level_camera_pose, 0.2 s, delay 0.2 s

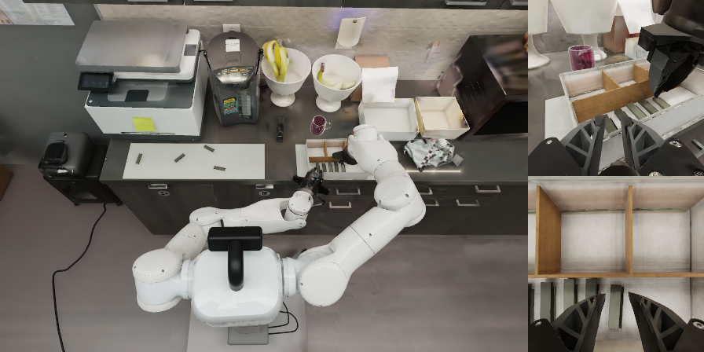R 362 1130 684, -1 97 26, 100 0 4, 22. L 237 1105 625, 42 34 84, 90 0 -45, 15. Camera 1167, 2 88 48, 100 -2 0
R590783421499597526600500504022 L559776406542534584590500455015

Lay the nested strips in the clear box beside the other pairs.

R589773421499597526600500504021 L559774407542535584589500455016
